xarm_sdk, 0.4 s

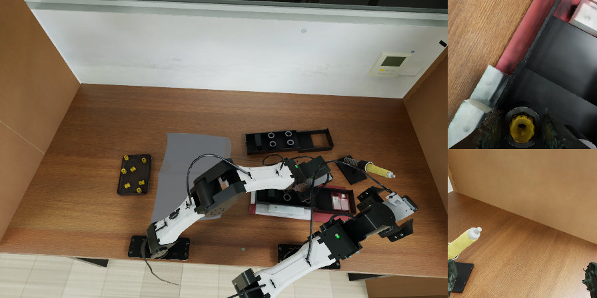R 114 -444 246, 48 -85 -21, -87 -50 1, 94. L 231 -263 68, 21 -47 -86, -91 -41 0, 32. Camera -145 38 925, 52 1 -85, 5 -100 2
right.set_servo_cartesian([114.1, -444.1, 245.8, 178.0, -77.9, -58.3])
right.set_gripper_position(850)
left.set_servo_cartesian([231.3, -263.2, 68.2, -179.8, -30.9, -65.8])
left.set_gripper_position(287)

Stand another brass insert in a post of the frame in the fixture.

right.set_servo_cartesian([114.1, -444.1, 245.7, 178.1, -77.8, -58.3])
left.set_servo_cartesian([230.9, -263.4, 101.9, -179.7, -31.7, -65.8])
left.set_gripper_position(286)
